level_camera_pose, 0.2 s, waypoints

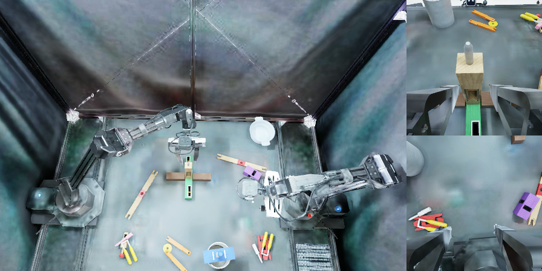R 247 995 228, -18 98 4, 9 -2 100, 49. L -28 1089 396, 0 66 -75, -100 2 1, 39. Camera 1228, 3 90 43, 100 -3 0
R562749307482598504509498600049 L493772349500566425400502501039

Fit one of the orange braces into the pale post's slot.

R552751303477597506514497599040 L488771352502570429400501498039
